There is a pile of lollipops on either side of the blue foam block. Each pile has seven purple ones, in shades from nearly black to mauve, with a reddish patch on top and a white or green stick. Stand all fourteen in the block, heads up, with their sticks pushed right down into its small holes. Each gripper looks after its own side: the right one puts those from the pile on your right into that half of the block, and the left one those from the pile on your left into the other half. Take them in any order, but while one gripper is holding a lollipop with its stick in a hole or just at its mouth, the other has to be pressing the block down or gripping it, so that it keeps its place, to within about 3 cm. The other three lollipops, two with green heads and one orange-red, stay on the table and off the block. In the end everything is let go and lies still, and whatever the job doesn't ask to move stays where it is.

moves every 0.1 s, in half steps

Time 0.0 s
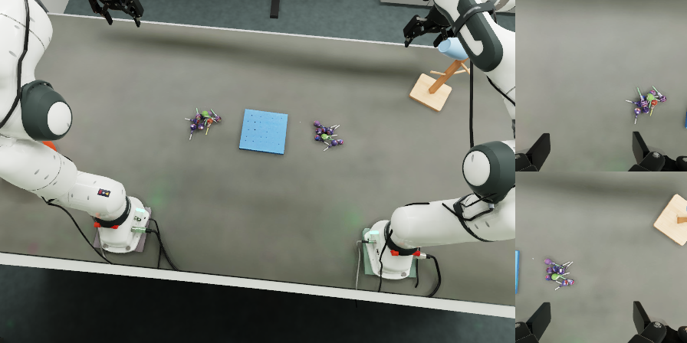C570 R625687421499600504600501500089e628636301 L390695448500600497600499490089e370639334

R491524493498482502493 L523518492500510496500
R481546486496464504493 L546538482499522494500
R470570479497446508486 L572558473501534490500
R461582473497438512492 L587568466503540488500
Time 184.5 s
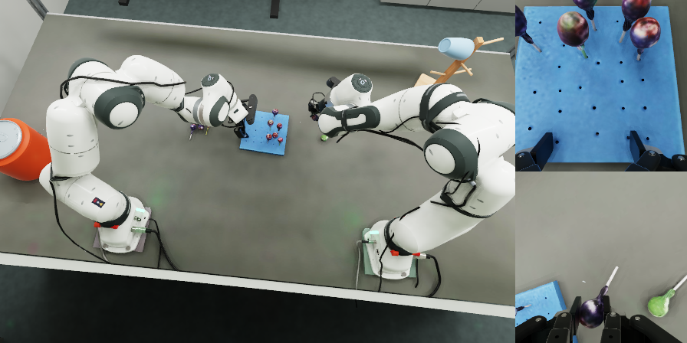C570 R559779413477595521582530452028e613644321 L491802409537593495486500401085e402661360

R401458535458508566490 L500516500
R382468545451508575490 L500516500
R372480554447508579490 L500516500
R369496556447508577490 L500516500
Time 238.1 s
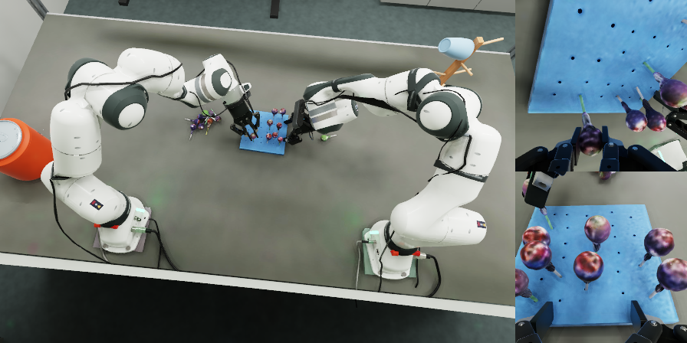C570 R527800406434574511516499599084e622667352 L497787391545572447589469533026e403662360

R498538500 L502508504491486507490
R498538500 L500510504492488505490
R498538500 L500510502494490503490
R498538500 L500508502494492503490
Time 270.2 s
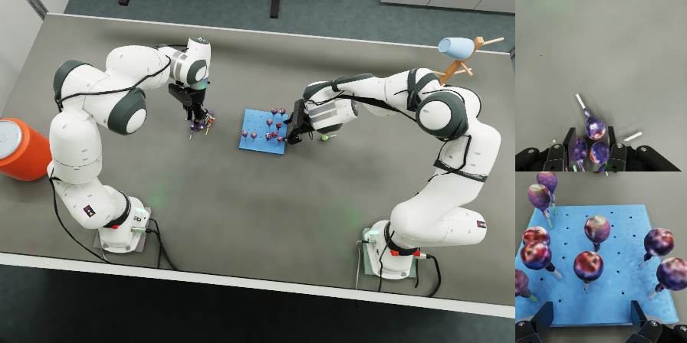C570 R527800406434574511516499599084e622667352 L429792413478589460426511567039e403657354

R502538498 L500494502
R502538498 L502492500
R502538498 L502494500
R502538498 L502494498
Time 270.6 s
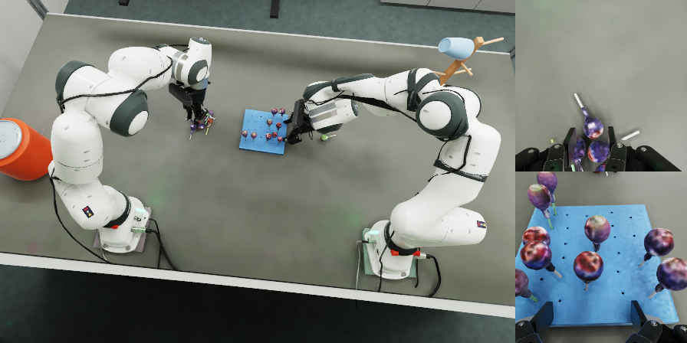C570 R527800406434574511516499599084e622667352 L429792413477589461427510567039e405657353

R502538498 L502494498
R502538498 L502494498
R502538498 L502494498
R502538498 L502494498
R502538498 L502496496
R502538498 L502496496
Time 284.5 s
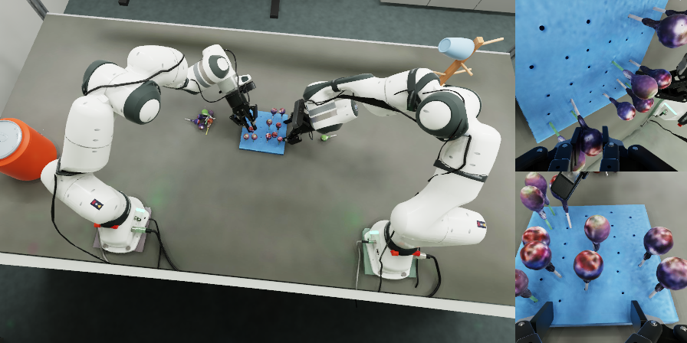C570 R527800406434574511516499599084e622667352 L495786400547557432580440505026e406674370

R502538498 L493480489501496494490
R502538498 L497480488501496494490
R502538498 L497480488501496494490
R502538498 L495482490501496494490
R502538498 L495482490501496494490
R502538498 L495482490501496494490
R502538498 L495482490501496494490
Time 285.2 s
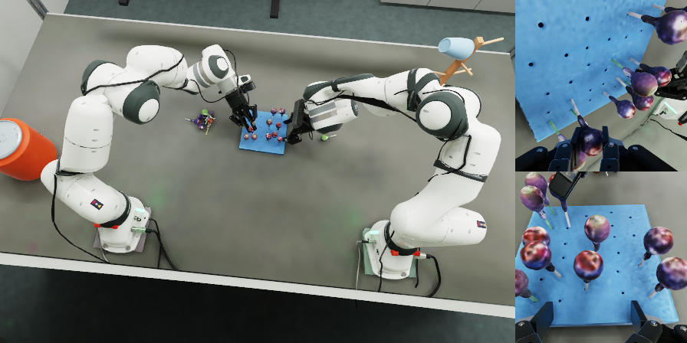C570 R527800406434574511516499599084e622667352 L495786399547557432579439504026e406674370

R502538498 L495482490501496494490
R502538498 L493484491
R502538498 L491490491
R502538498 L493496495
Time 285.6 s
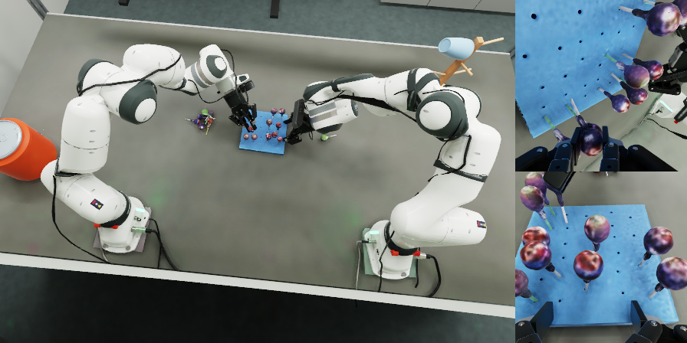C570 R527800406434574511516499599084e622667352 L495783398549556433578437505026e405671368

R502538498 L496502496
R502538498 L498504498
R502538498 L498506498
R502538498 L500504500
R502538498 L500504500
R502538498
R502538498
R502538498
R502538498
R502538498
R502538498 L500504500
R502538498 L498504500
R502538498
R502538498
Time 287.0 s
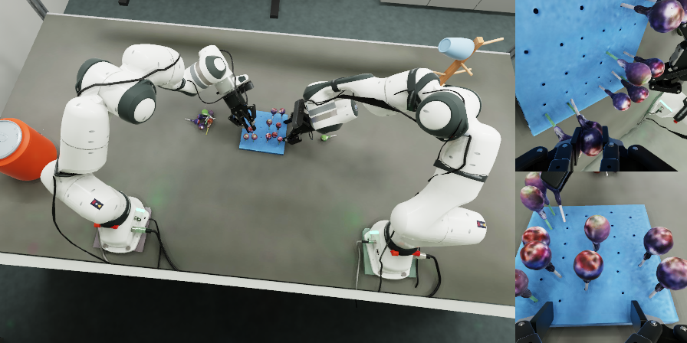C570 R527800406434574511516499599084e622667352 L494783398550556433578437505026e405671368

R502538498
R502538498
R502538498 L506502503499500512490
R502538498 L510500503496500522490
R502538498 L513500505496500522490
R502538498 L515502507497502530490
R502538498 L515504507497504536490
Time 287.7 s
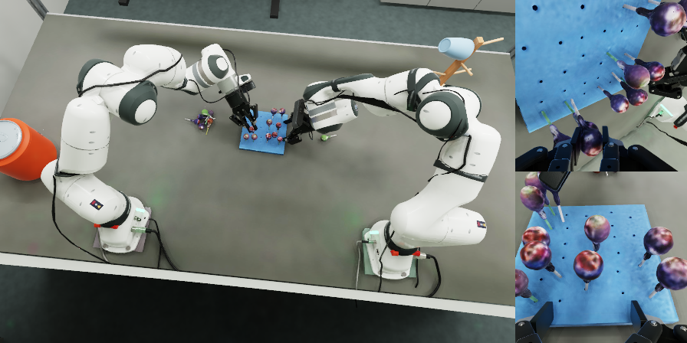C570 R527800406434574511516499599084e622667352 L496783398547558434582443508026e406671367

R502538498 L511506507497504532490
R502538498 L509506507496504524490
R502538498 L503510508496504516490
R502538498 L497514508497506512490
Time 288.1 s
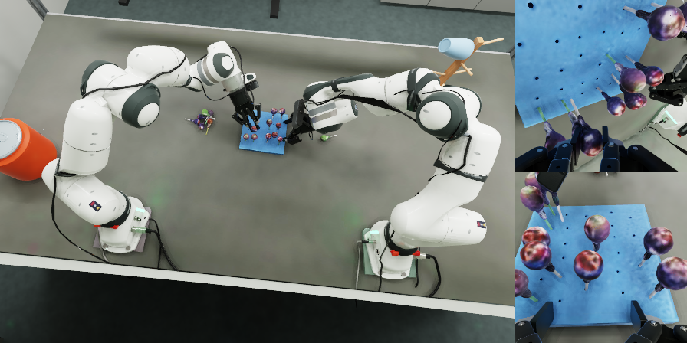C570 R527800406434574511516499599084e622667352 L498782398543561434586449508026e408671366

R502538498 L495514507497506512490
R502538498 L497512506497506510490
R502538498 L496510504497506510490
R502538498 L496508504497506510490
R502538498 L496508504497506510490
R502538498 L496508504497506510490
R502538498 L497508506497506510490
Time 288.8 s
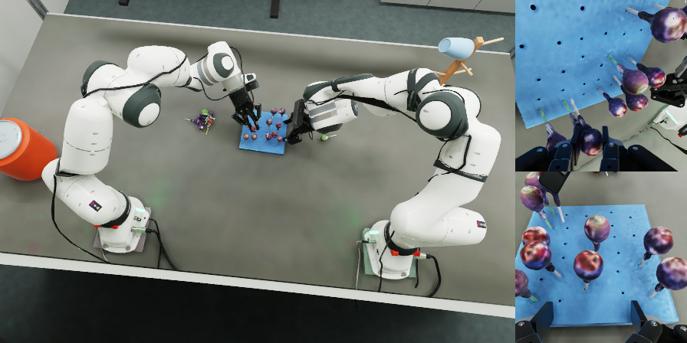C570 R527800406434574511516499599084e622667352 L497782398542561433586450508026e408672367

R502538498 L497510506497504510490
R502538498 L501508508499504508490
R502538498 L503506508499504508490
R502538498 L503504506501504508490
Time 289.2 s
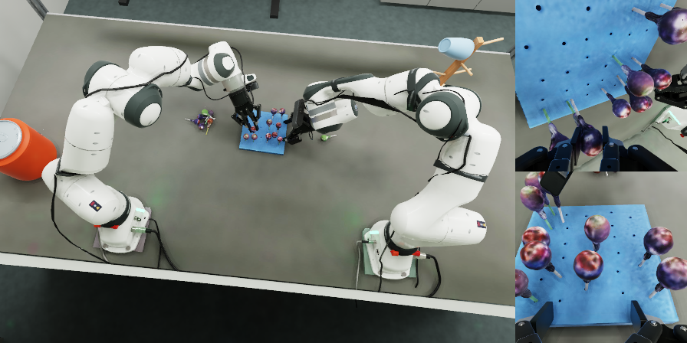C570 R527800406434574511516499599084e622667352 L497783398541561432587451508026e408673367

R502538498 L503502506501502506490
R502538498 L503502506501502506490
R502538498 L501502506501502506490
R502538498 L501502506501502506490
R502538498 L501504506501502506490
R502538498 L503504506501502506490
R502538498 L503506506501502506490
R502538498 L503508506501502506490
R502538498 L503510506501502506490
R502538498 L503512506501502506490
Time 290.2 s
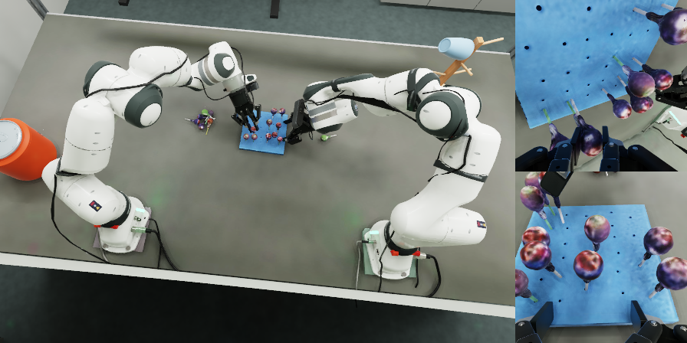C570 R527800406434574511516499599084e622667352 L497783398540561432587452508026e408673367

R502538498 L503512508501502506490
R502538498 L503512508501502506490
R502538498 L503510508501502506490
R502538498 L505510510
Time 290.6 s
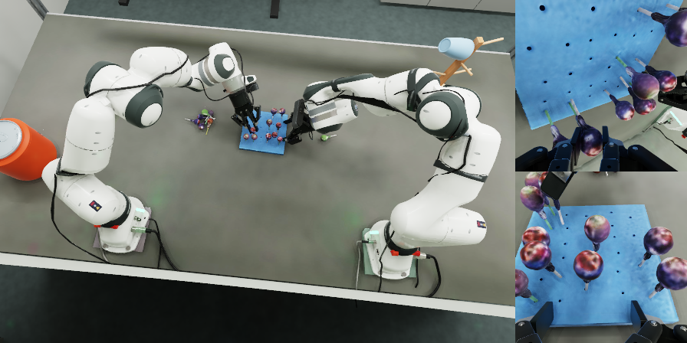C570 R527800406434574511516499599084e622667352 L497784397540561432587452508026e409673368

R502538498 L505510510
R502538498 L505510510
R502538498 L505512510
R502538498 L505512510
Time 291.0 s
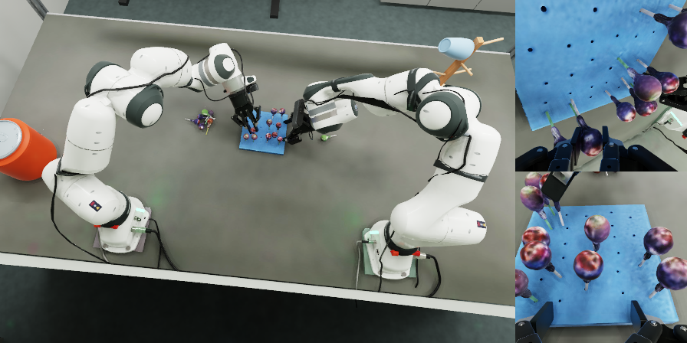C570 R527800406434574511516499599084e622667352 L497785397540561432587452508026e409674368

R502538498 L505512510
R502538498 L505512510
R502538498 L507512511
R502538498 L505514510
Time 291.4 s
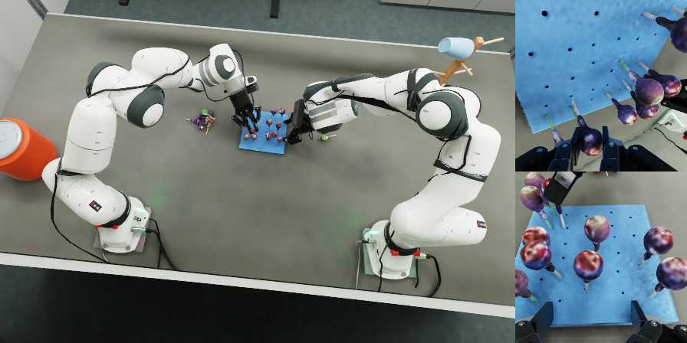C570 R527800406434574511516499599084e622667352 L497786398540561432588452508026e409675368

R502538498 L505512508
R502538498 L503510508
R502538498 L503510506
R502538498 L503510506
R502538498 L503510506
R502538498 L503510506
R502538498 L503508506
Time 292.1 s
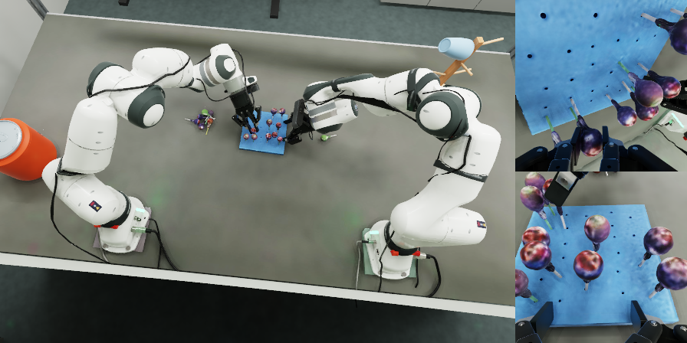C570 R527800406434574511516499599084e622667352 L497786398539562432588453508026e409675368

R502538498 L501508506
R502538498 L501508506
R502538498 L498508504
R502538498 L498508504
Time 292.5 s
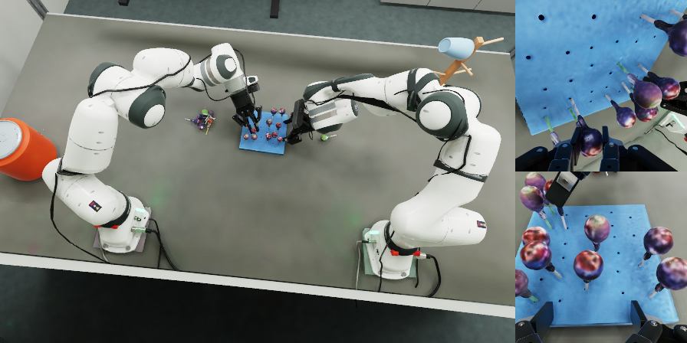C570 R527800406434574511516499599084e622667352 L498786398539562432588453508026e410675368

R502538498 L498508504
R502538498 L498494504
R502538498 L498478504
R502538498 L496468504
R502538498 L496458502
R502538498 L494462499
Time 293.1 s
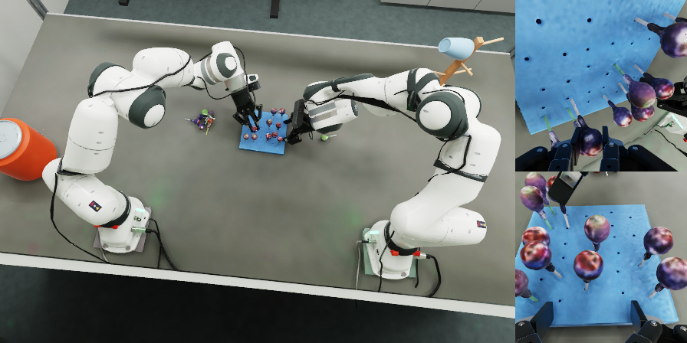C570 R527800406434574511516499599084e622667352 L498785399539563432588453507026e410675368

R502538498 L494466497
R502538498 L491478495
R502538498 L491486493
R502538498 L491492493
R502538498 L491496493
R502538498 L491498493
R502538498 L491500493
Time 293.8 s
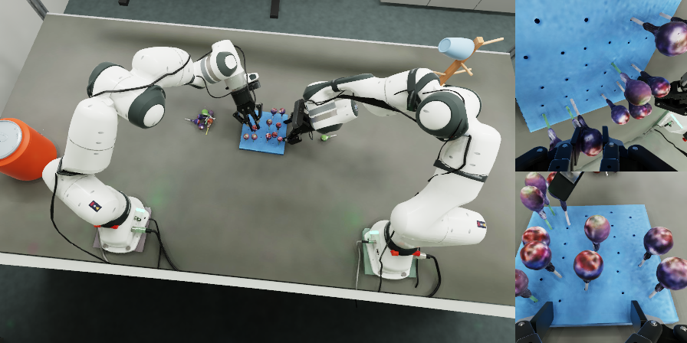C570 R527800406434574511516499599084e622667352 L498784400539563432588454507026e410675368

R502538498 L491502493
R502538498 L491504493
R502538498 L493504495
R502538498 L493502495
